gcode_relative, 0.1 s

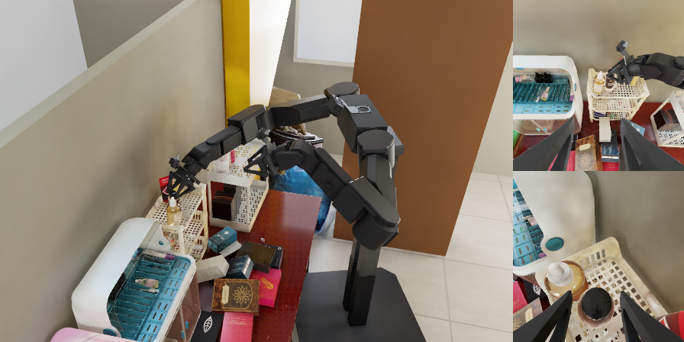R 700 115 430, 64 52 -57, 63 -77 0, 48. L 437 272 635, 85 -32 -42, -35 -94 0, 46. Camera 552 1504 1459, -9 -82 -56, -99 11 0

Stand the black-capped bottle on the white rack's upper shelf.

T1 G91 G1 X-0.1 Y1.1 Z0.1 A0.2 B0.0 C0.2 S49.0
T2 G91 G1 X0.0 Y0.0 Z0.0 A0.0 B0.0 C0.0 S46.7
